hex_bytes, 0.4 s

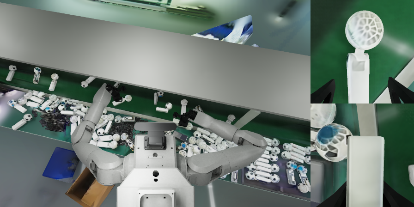R 238 1354 540, -29 95 8, 35 3 94, 41. L -293 1352 776, 29 95 12, 45 -2 -89, 70. Camera 1437, 2 88 47, 100 -2 0

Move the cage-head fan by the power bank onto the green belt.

C418D18398837F85FEFFF7F67BB6B080C801802365
